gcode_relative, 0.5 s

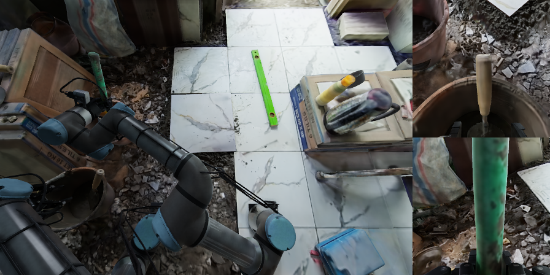R 567 513 257, 77 3 -64, -16 -96 -23, 30. L 144 604 250, 25 -25 -94, -70 -72 0, 60. Camera 190 24 884, 28 1 -96, 0 -100 -1

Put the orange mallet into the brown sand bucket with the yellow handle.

T1 G91 G1 X10.3 Y12.5 Z-114.6 A0.1 B0.1 C-0.2 S0.4
T2 G91 G1 X0.0 Y0.0 Z0.0 A0.0 B0.0 C0.0 S60.4
